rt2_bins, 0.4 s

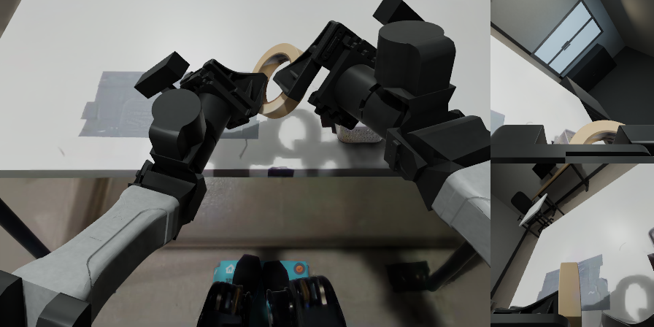R 493 -38 201, 87 40 -30, 12 -75 -65, 71. L 550 19 158, 93 -37 7, -31 -64 70, 22. Camera 71 31 611, 58 1 -81, 0 -100 -1

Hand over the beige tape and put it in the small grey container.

0 129 128 128 128 128 128 13 128 127 129 128 127 127 255
